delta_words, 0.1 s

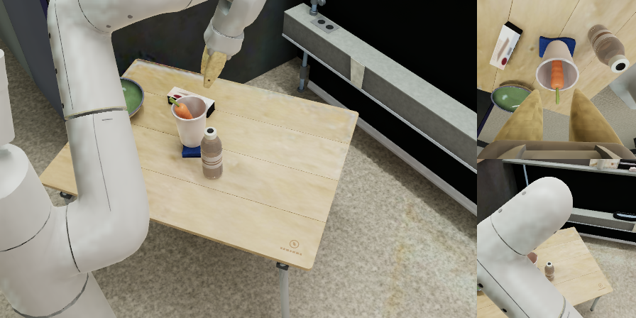R -81 850 1031, -35 94 -5, 14 0 -99, 48. Camera 1099, 0 75 66, 100 0 0

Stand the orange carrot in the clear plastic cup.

done
